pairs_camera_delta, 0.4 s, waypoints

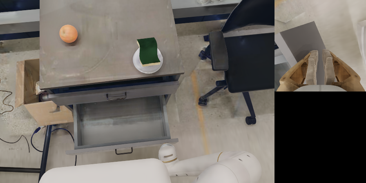R 156 311 1301, 6 2 100, -29 96 -1, 8. Camera 929, 0 -30 -95

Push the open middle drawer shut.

position x=-9 y=-54 z=+17 rotation rx=+4.5 ry=-0.6 rz=+0.2 grip=-8
